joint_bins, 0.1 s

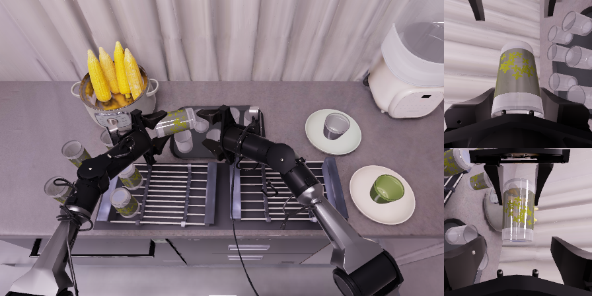R joints 28 99 -92 60 29 40, 413 36 282, 56 78 -28, 34 9 94, 84. L joints -6 86 -71 -81 29 -15, 441 148 262, 79 -57 -23, -31 -4 -95, 60. Camera 10 -11 859, 51 1 -86, -1 -100 -1

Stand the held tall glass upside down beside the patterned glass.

128 128 128 128 128 128 254 128 128 127 129 128 126 140
